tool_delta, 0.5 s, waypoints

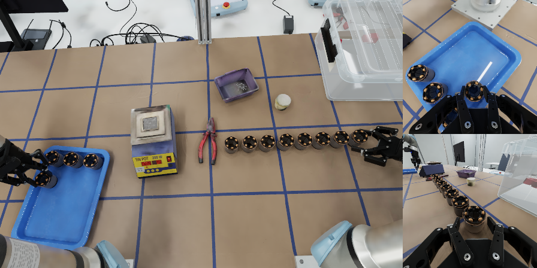R 505 772 314, -73 47 50, 56 0 83, 72. L -587 739 182, 24 92 -30, -77 0 -64, 50. Camera 793, -5 91 41, 100 6 0

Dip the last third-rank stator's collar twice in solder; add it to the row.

R551500459500500500501 L524500440500499500460
